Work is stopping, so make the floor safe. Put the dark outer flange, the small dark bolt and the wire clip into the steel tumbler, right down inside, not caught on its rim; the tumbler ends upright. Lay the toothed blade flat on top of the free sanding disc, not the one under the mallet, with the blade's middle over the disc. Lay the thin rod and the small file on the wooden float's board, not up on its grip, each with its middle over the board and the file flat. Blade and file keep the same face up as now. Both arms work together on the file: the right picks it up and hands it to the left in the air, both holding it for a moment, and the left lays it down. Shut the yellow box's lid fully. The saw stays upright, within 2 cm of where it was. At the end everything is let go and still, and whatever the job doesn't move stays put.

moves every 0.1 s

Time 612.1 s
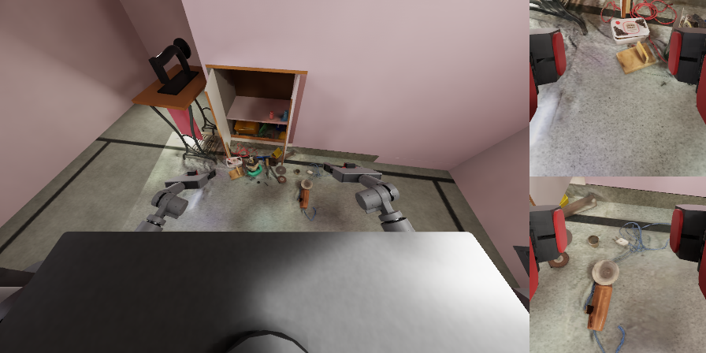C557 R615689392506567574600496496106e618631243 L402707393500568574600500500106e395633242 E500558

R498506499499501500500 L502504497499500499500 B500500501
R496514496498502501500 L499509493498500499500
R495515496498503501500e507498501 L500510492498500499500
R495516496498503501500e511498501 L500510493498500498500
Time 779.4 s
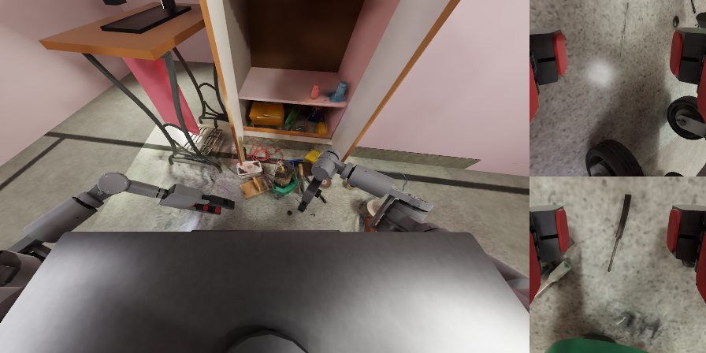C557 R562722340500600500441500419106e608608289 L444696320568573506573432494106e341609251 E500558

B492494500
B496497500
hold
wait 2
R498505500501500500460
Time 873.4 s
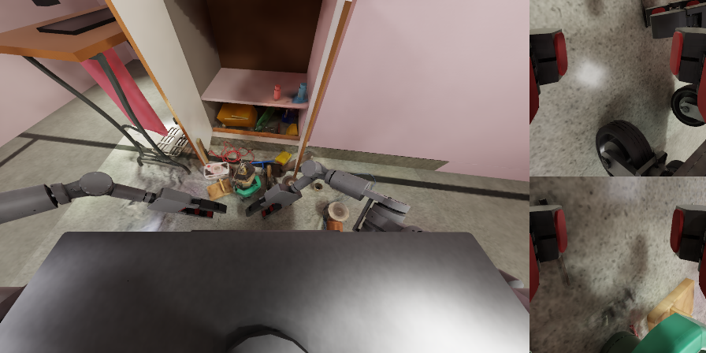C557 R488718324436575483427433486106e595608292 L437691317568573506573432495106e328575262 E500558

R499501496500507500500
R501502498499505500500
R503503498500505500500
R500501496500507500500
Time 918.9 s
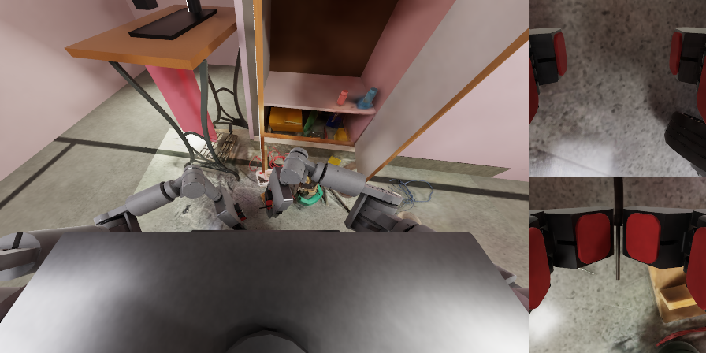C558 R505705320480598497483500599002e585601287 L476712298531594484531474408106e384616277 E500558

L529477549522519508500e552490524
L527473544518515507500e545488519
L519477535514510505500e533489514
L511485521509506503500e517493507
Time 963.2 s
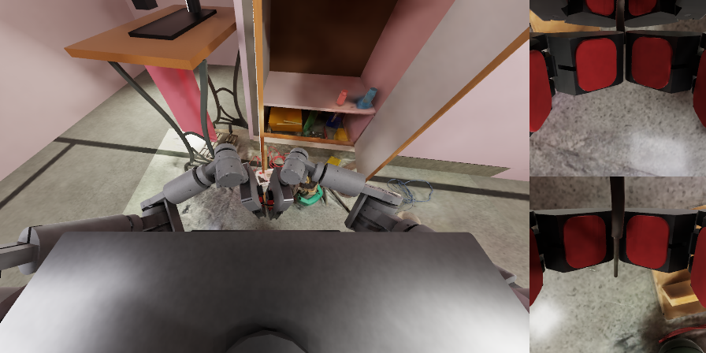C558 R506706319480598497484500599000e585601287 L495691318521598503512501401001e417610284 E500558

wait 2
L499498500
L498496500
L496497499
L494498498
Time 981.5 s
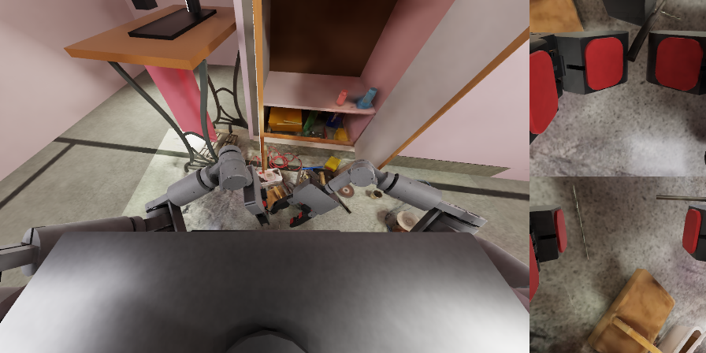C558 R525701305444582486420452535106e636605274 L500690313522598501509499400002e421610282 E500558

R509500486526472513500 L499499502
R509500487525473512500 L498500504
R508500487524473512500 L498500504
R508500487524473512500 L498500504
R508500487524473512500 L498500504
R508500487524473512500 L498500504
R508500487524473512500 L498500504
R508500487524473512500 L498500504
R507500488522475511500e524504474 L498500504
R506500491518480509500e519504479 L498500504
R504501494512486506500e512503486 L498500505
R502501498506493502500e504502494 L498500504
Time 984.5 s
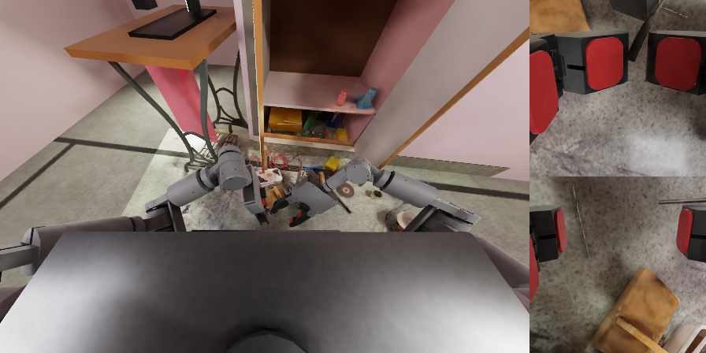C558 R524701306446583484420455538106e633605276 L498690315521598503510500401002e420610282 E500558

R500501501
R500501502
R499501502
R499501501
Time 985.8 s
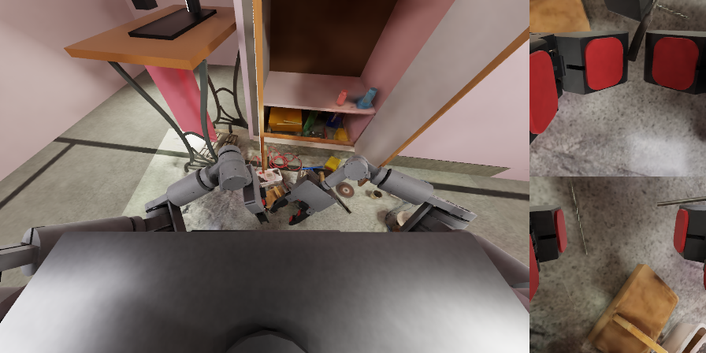C558 R524702308446583484419455537106e631604278 L498690315521598503511501401002e420610283 E500558

R500500505
R500500504
R500500505
R501500505
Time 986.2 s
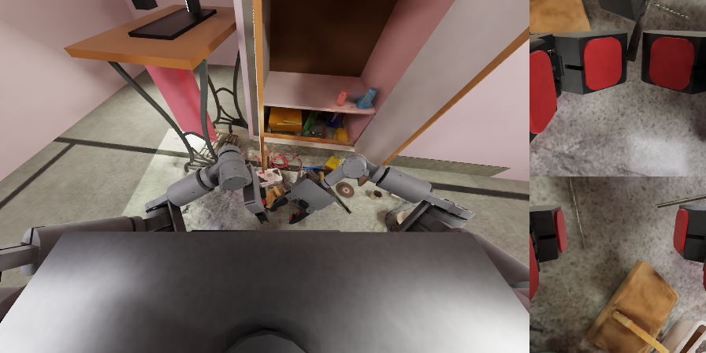C558 R524702310446583484419455537106e630604279 L498690315521598503511501401001e420610283 E500558

R501499505
R500500504
R499500504
R500500503
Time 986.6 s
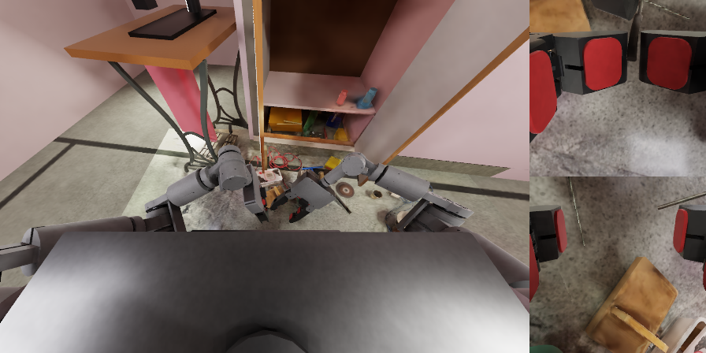C558 R524702312446583484419455538106e629604280 L499690315521598503511501401001e420610283 E500558

R500499503
R500500504
R500500503
R500499503
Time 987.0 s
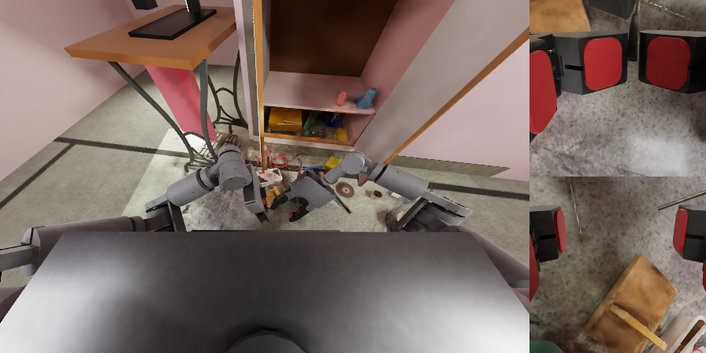C558 R524702313446583483419455537106e629603280 L499690315521598503511501401001e420610283 E500558

R500500504
R500500503
R500500503
R500500505
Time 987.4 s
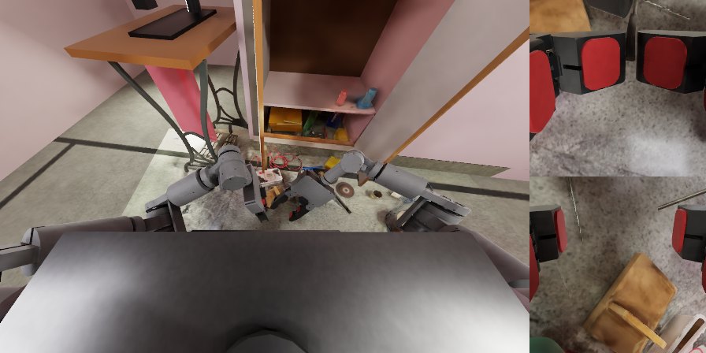C558 R524702314446583483419455537106e628603281 L499690315521598503511501401001e420610283 E500558

R500500504
R500500503
R500500504
R500500504
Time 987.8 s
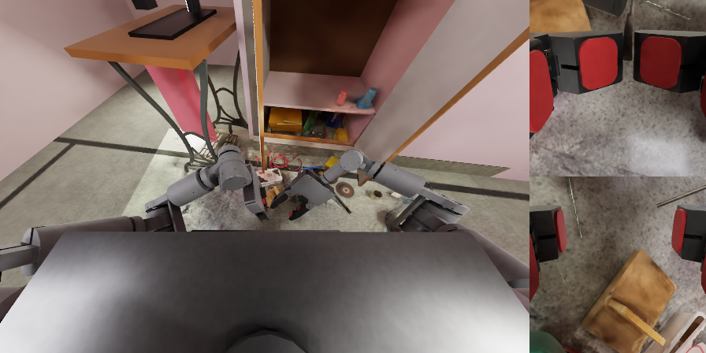C558 R524702315446583483419455537106e627603282 L499690315521598503511501401002e420610283 E500558

hold
hold
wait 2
R505499501 L494501499
R510498502 L488500498
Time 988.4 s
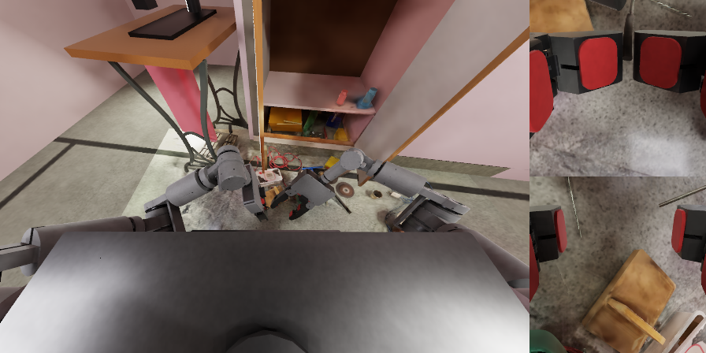C558 R525702315446583483419455537106e628602282 L497690316521598504511501401002e419610282 E500558

R509498501 L488500498
R509498501 L488501498
R510498501 L487501497
R509499501 L489500497
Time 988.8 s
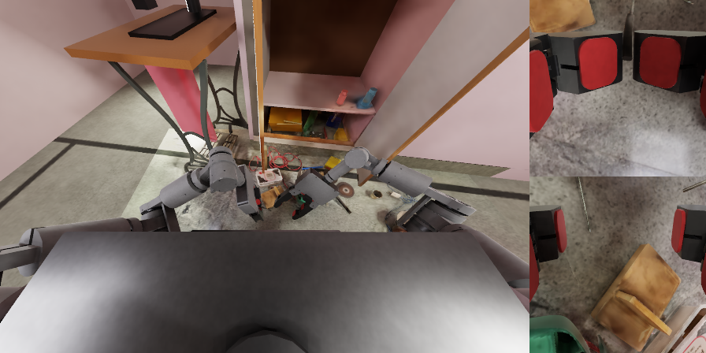C558 R530701316446583483419455537106e630602281 L491690315521598504512501401002e415612282 E500558

R508499499502499501500 L488500498
R508499496503497502500 L487500498
R506499495502497501500 L488501498
R502501491503495502500 L494501498
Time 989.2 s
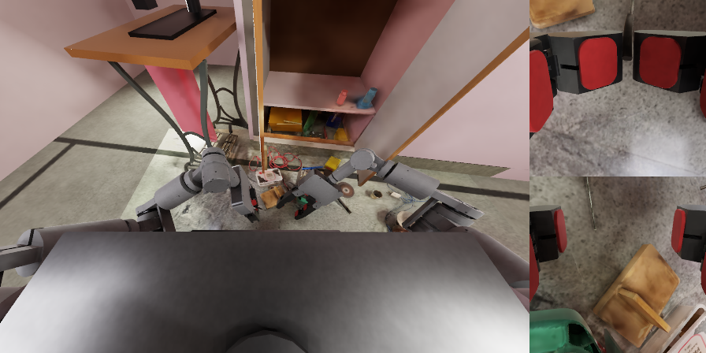C558 R532701314445582484418452532106e634602278 L487690314521598504512501401002e412614281 E500558

R499501488506492504500
R499501487506492505500
R498501489505493504500 Le504503496
R497501489505494504500 Le504503496
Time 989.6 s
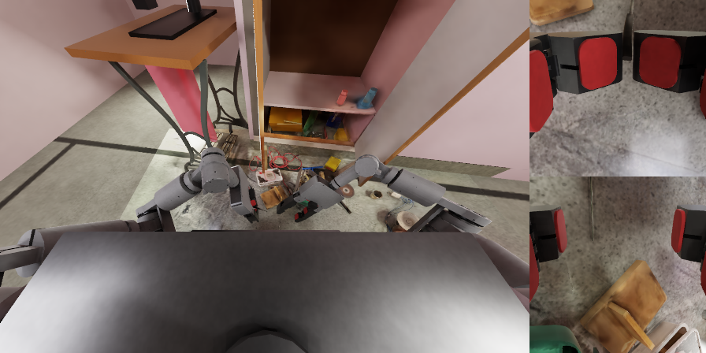C558 R532701309442580484419445518106e638604274 L486690314520598503512501401002e412615280 E500558

R498501490505494504500
R499501491504495503500
R498501492504496502500
R498501492504496502500
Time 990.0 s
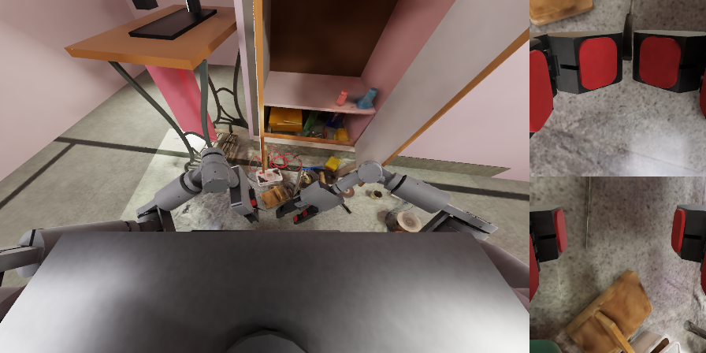C558 R530701305440578484420440508106e640606270 L486690314520598503512501401002e412615280 E500558

R499501493503496502500
R499501494502496502500
R498500494502496502500
R498500495503497502500
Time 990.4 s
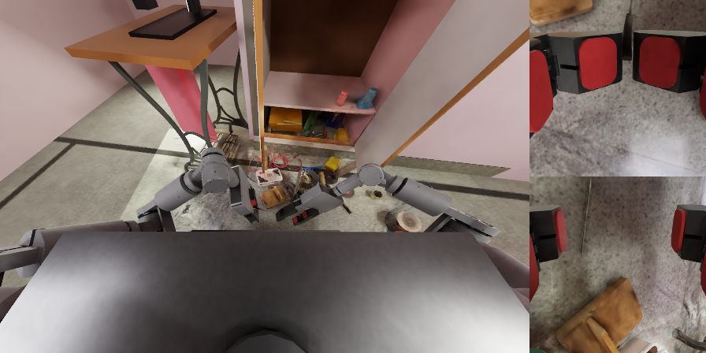C558 R530702302439577484422438501106e641606268 L486690314520598503512501401002e412615280 E500558

R500501496
R499501496501498501500
R499500497502498502500
R499500496502498502500
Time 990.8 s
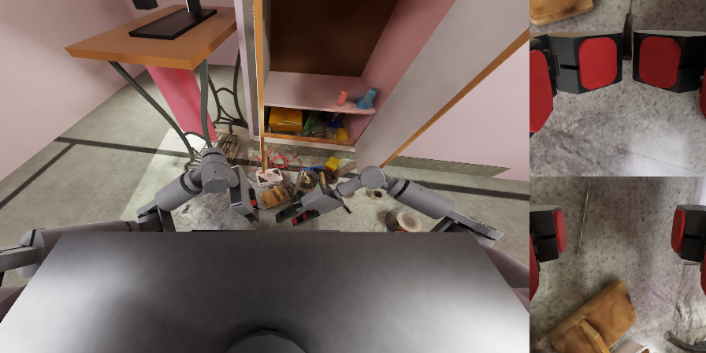C558 R530702300437576484423436497106e642607266 L486690314520598503512501401002e412615280 E500558

R499501496502498501500
R499500496502497501500
R499500496501497501500
R499501496501498501500
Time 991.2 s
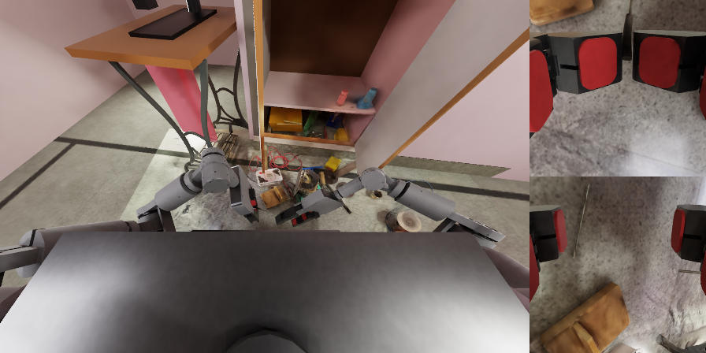C558 R529702299437576484424435493106e643607265 L486690314520598503512501401002e412615280 E500558

R499500496502498501500
R499500495502498502500
R499501496502498502500
R499501497
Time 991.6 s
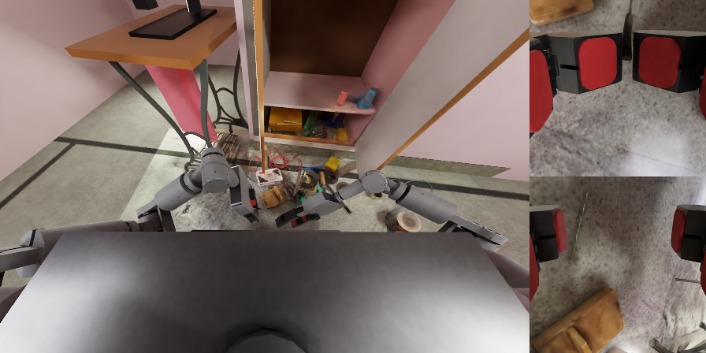C558 R529702297436575484426434489106e644608264 L486690314520598503512501401002e412615280 E500558

R500500499
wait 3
B496496500
B493493500
B490489500
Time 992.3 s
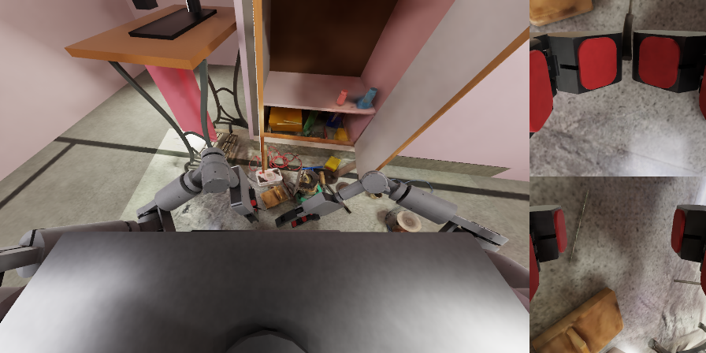C558 R529702297435575484426434488106e644608263 L486690314520598503512501401002e412615280 E500558

B488486500
B487485500
B487484500
B487484500
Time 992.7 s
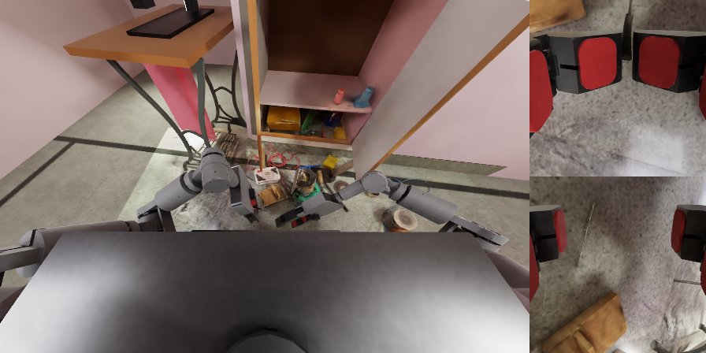C557 R526700301435575484426434488106e641606268 L484688319520598503512501401002e409613285 E500558

B487485500
B487485500
B487485500
B487485500
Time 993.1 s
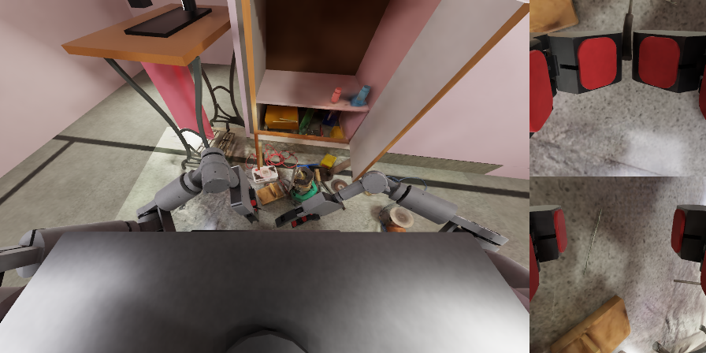C557 R527700305435575484426434488106e642606271 L485688322520598503512501401002e411613288 E500558

B487484500
B486484500
B486484500
B486485500
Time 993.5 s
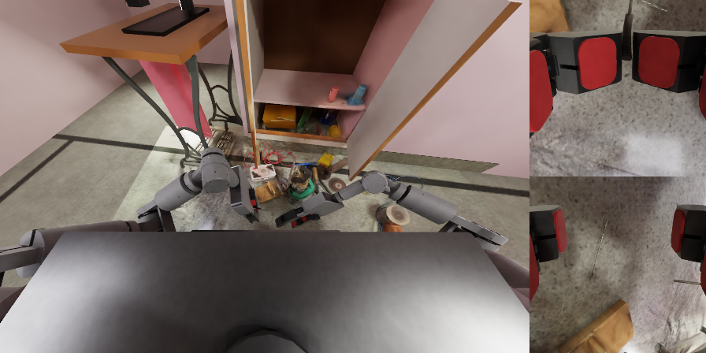C558 R527705301436575484426434488106e642610268 L485693318520598503512501401002e411617283 E500558

B487485500
B487485500
B487485500
B487485500
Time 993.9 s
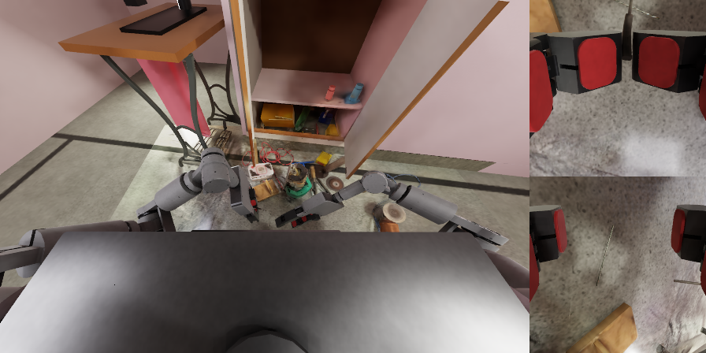C558 R530702302436575484426434488106e645608269 L488690319520598503512501401002e413615285 E500558

B487485500
B487485500
B490488500
B493492500
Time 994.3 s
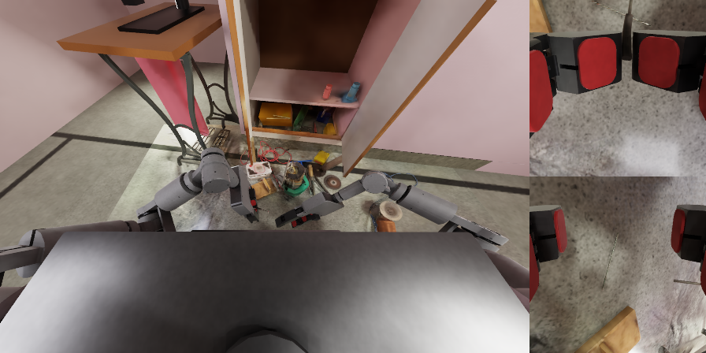C558 R524704304436575483426434488106e640609272 L482692321520598503513501401002e408616287 E500558

B496495500
hold
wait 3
L500500501500499500499e500500500
L501502503499496500499e500499501
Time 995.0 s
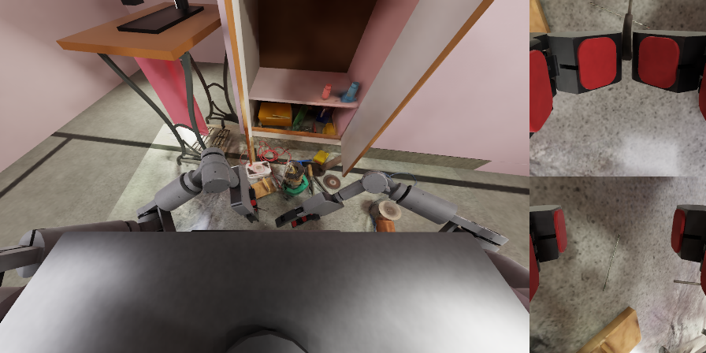C558 R529702302435575484426434489106e644608268 L487690319520598503511501401002e412615286 E500558

L502504505499492500499e500499501
L503505507499489500499e500499501
L504507510499486500499e501499501
L504509512499483500499e500499501
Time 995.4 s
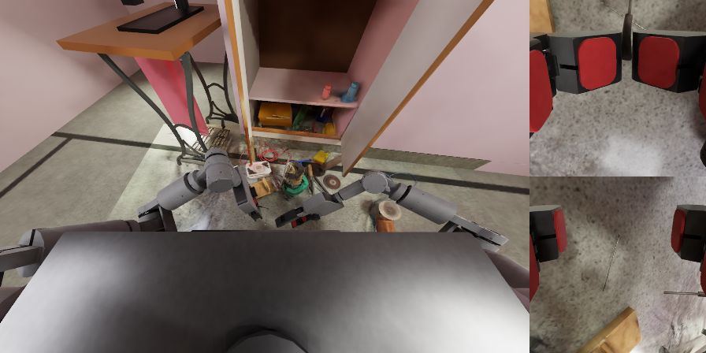C558 R529702302435575484426434489106e644608268 L488692322520598504527499404002e413614286 E500558

L505510514499480499499e500499502
L504511516499479499499e500499502
L504512517500477499499e501498502
L504513518500476499499e501498503
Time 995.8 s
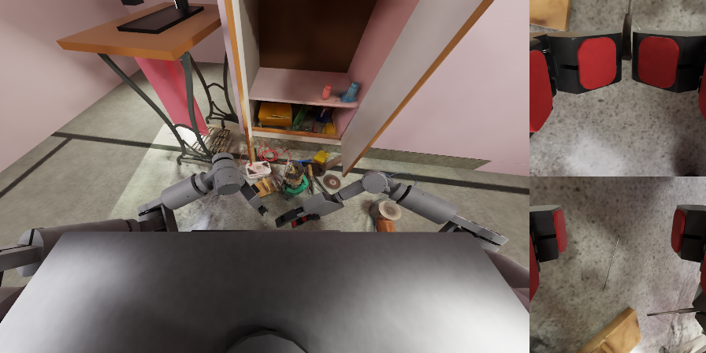C558 R529702302435575484426434489106e644608268 L490698329519598510559497419002e413613287 E500558

L503514519499475498499e501497503
L503513521500475498499e501497503
L502513521500474498499e502497503
L501512521500475497499e501497503
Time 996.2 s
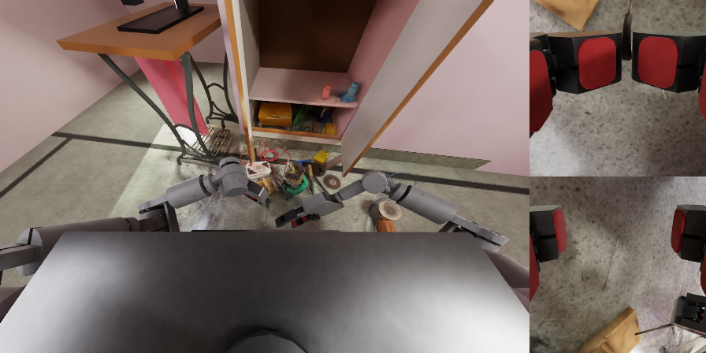C558 R529702302435575484426434489106e644608268 L491704337517597516585494448002e414612288 E500558

L500513521501475497499e500498502
L500512520501477497499e501498502
L500511519501478496499e500498502
L500509519501479496499e500498502
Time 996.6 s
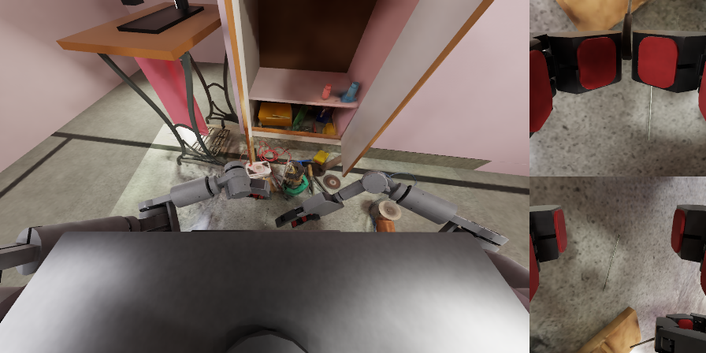C558 R529702302435575484426434489106e644608268 L491708345515596522596490476002e414611289 E500558

L498509517501482497499e501498502
L498508516501484497499e500498502
L499506513501486497499e500498502
L499505511501489497499e500499501
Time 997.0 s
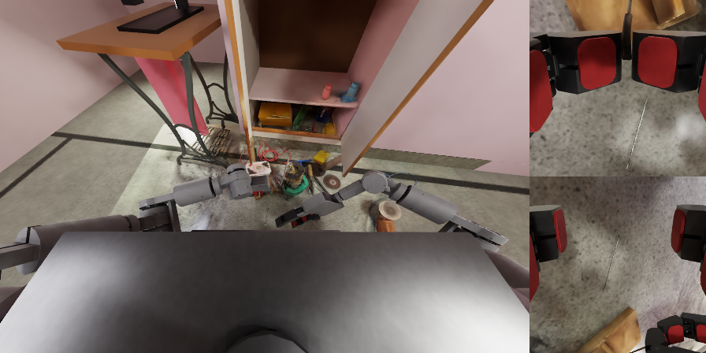C558 R529702302435575484426434489106e644608268 L491712352514595527599485501002e415610290 E500558

L499503508501492498499e499499501
L500501504500495499499e501499501
Le500500500
hold
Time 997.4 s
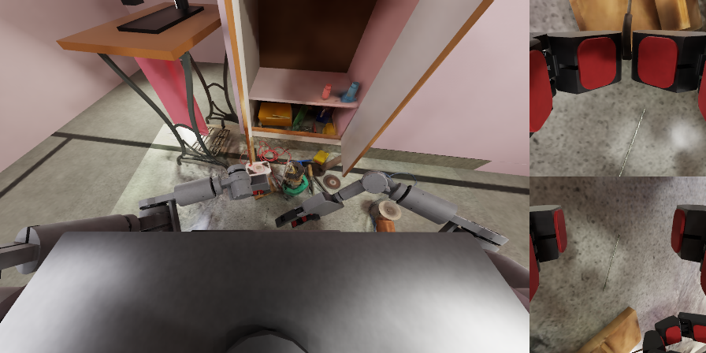C558 R529702302435575484426434489106e644608268 L490713353513595528599485507002e415610290 E500558

hold
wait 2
L500503502
L500505503
L500505503e507508489
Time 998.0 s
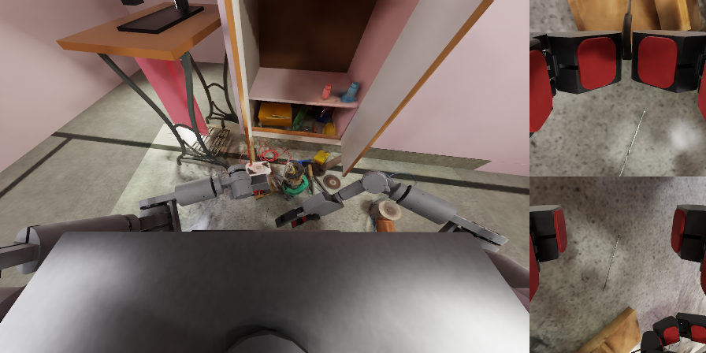C558 R529702302435575484426434489106e644608267 L490714355513595528598484508002e416610290 E500558

L500505503e509511486
L501505501
L499504501
L500503502
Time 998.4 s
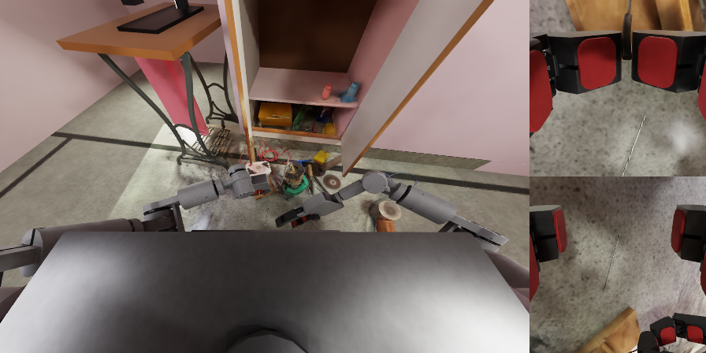C558 R529702302435575484426434489106e644608267 L490716355513595528598484508002e418612287 E500558

L500503502e506506491
L500504502e507507489
L501504501
L501504501
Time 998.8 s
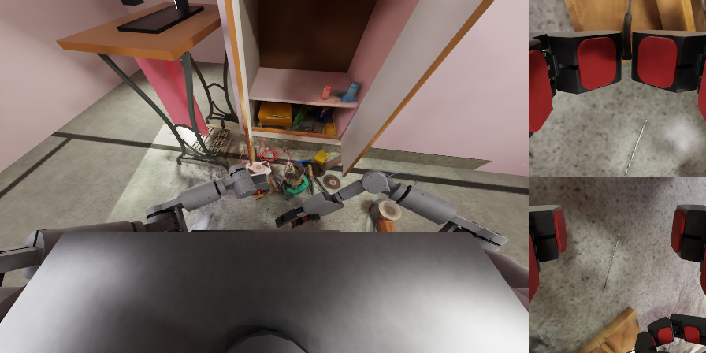C558 R529702302435575484426434489106e644608267 L490717356513595528598484508002e420614285 E500558

L500504502
L500503502
L500503502
L500503502
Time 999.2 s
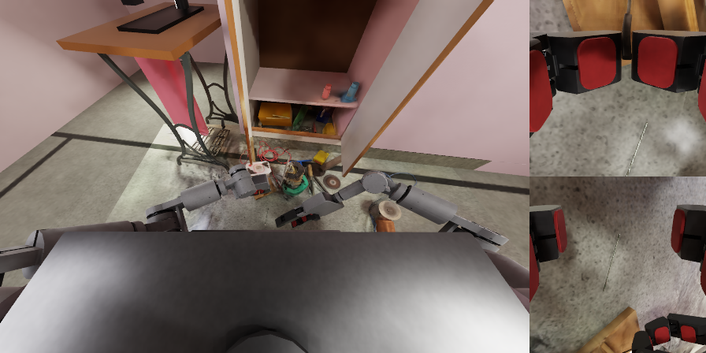C558 R529702302435575484426434489106e644608267 L490719357513595528598484508002e420613285 E500558

L499503502
hold
Le502503496
Le502503496
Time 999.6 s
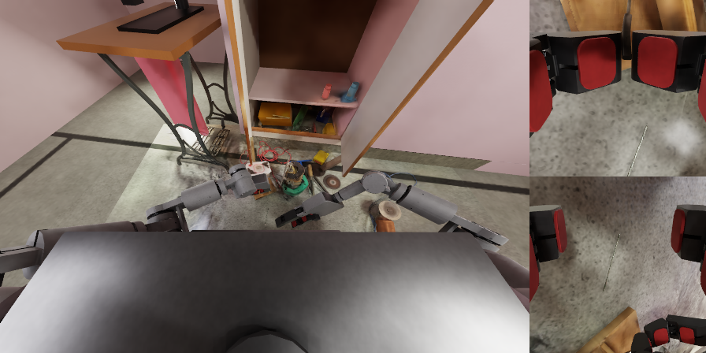C558 R529702302435575484426434489106e644608267 L490719358513595528598484508002e421613284 E500558

hold
hold
L500502499
L501504498
L501504498
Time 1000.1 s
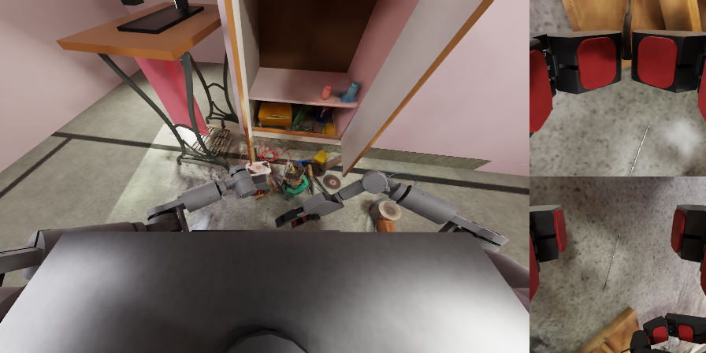C558 R529702302435575484426434489106e644608267 L490720357513595528598484508002e421614284 E500558

L500504499
L500502500
L500502499
L501503498
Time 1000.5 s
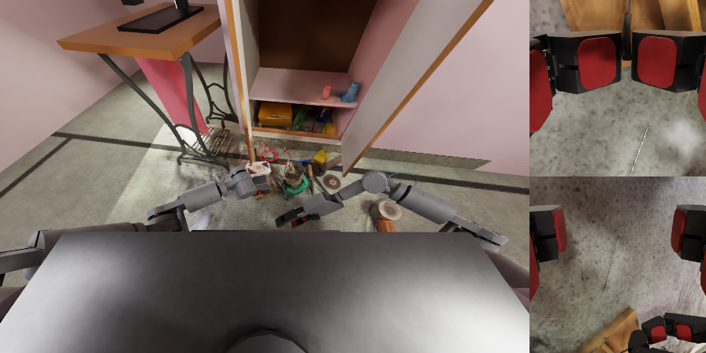C558 R529702302435575484426434489106e644608267 L490721357514595528598484507002e421614284 E500558

L501504497
L501504497
L500503498
L500503499
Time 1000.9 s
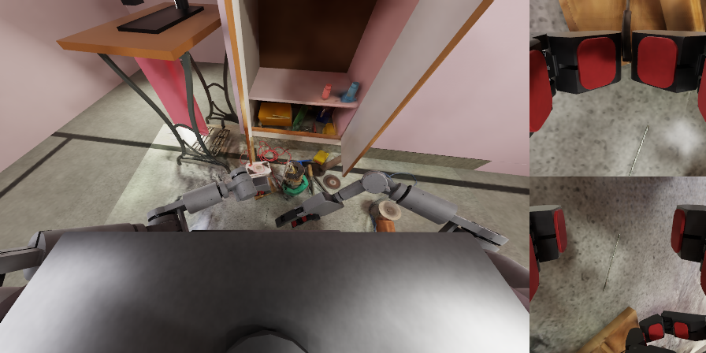C558 R529702302435575484426434489106e644608267 L491722357514595528598484507002e421615283 E500558

L500504498
L500504498
L501504498
L501502498
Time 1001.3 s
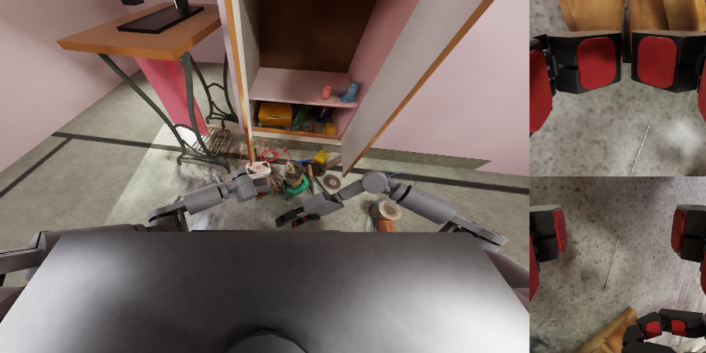C558 R529702302435575484426434489106e644608267 L491723356514595528598484507002e422615282 E500558

L500502498
L500504498
L501504498
L501504499
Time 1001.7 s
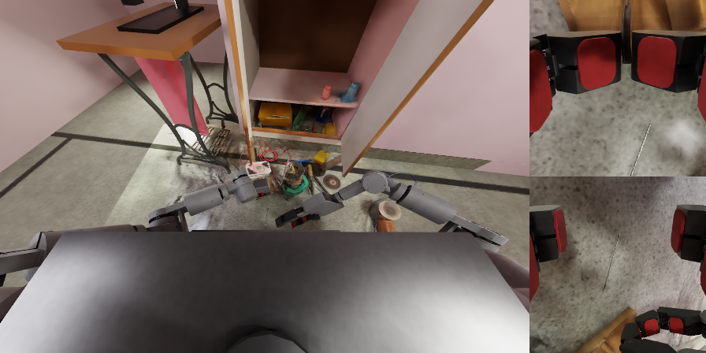C558 R529702302435575484426434489106e644608267 L491725355514595528598484507002e422615282 E500558

L501504499
L501504498
L501504498
L500503499
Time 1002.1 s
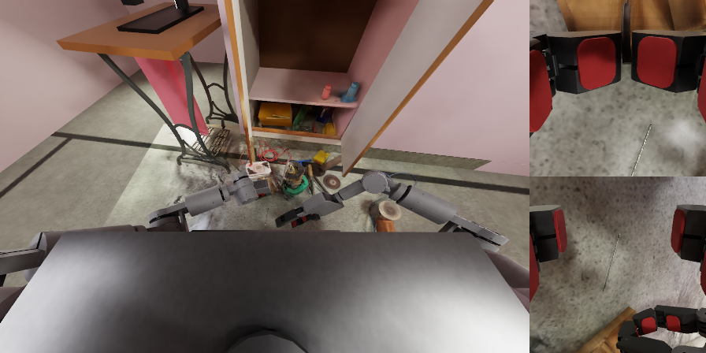C558 R529702302435575484426434489106e644608267 L492726355514595528598484507002e422615282 E500558

hold
Le501503495
Le502503495
hold
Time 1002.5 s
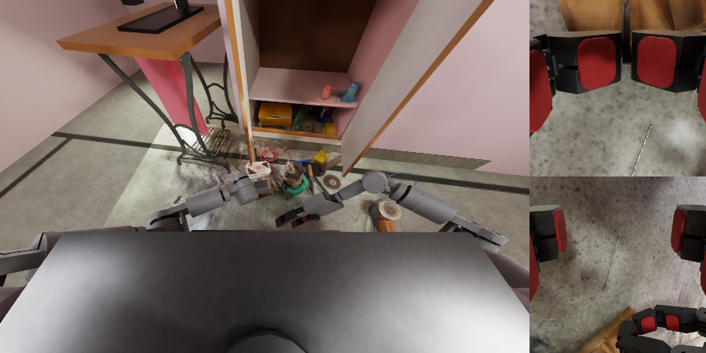C558 R529702302435575484426434489106e644608267 L492726355514595529598484507002e423616281 E500558

hold
hold
L500497500500500500540
L500494500500500500540
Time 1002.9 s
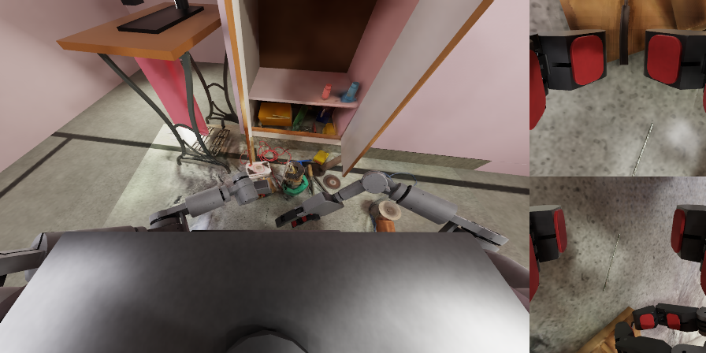C558 R529702302435575484426434489106e644608267 L491726354513595528598484507003e423616281 E500558

L500493499500500500540
L500500500500500500510 B500500500
L500500500500500500507
L499497500
